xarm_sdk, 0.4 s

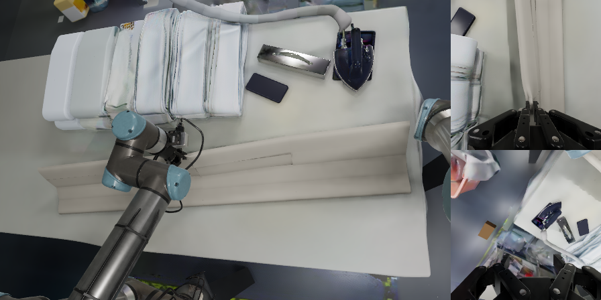R 380 -573 436, 49 2 -87, -3 100 0, 87. L 430 271 176, -1 0 -100, -88 47 1, 9. Camera 0 5 1058, 38 13 -92, -45 -84 -31
right.set_servo_cartesian([379.6, -572.8, 435.5, -180.0, 29.6, -178.1])
right.set_gripper_position(848)
left.set_servo_cartesian([429.9, 270.7, 175.7, 179.5, 0.0, -118.2])
left.set_gripper_position(91)

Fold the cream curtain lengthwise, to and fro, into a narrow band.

right.set_gripper_position(849)
left.set_servo_cartesian([414.1, 278.0, 204.7, 180.1, -0.2, -118.3])
left.set_gripper_position(0)
